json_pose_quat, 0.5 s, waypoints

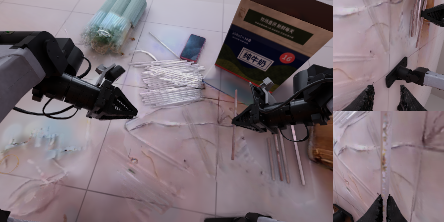R 291 -225 121, 17 58 -80, -17 -78 -60, 6. L 292 76 195, -14 -80 -58, -12 -57 81, 28. Camera 119 -1 570, 43 -3 -90, -3 -100 2
{"right": {"position": [0.291, -0.225, 0.121], "rotation": [0.314, -0.942, 0.107, -0.057], "gripper": 0.006}, "left": {"position": [0.292, 0.076, 0.195], "rotation": [0.457, 0.885, -0.086, -0.035], "gripper": 0.028}}

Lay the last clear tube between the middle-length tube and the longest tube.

{"right": {"position": [0.238, -0.402, 0.111], "rotation": [0.049, -0.995, 0.092, 0.002], "gripper": 0.000}, "left": {"position": [0.284, 0.086, 0.201], "rotation": [0.456, 0.884, -0.086, -0.058]}}
